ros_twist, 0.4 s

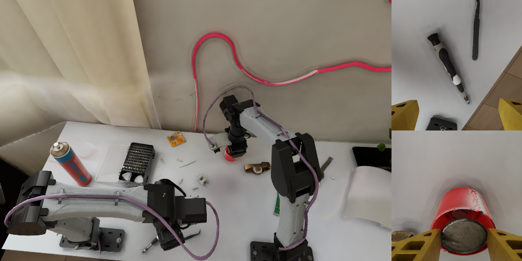R 351 -145 58, -1 -2 -100, 94 33 -2, 39. L 37 53 122, -1 0 -100, -91 -43 1, 70. Camera -95 -19 878, 53 2 -85, 8 -100 2

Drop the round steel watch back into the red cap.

right_twist: {linear: {x: 0.000, y: 0.002, z: -0.001}, angular: {x: 0.00, y: 0.00, z: 0.00}}
right_gripper: {position: 0.034}
left_twist: {linear: {x: 0.000, y: 0.000, z: 0.000}, angular: {x: 0.00, y: 0.00, z: 0.00}}
left_gripper: {position: 0.070}
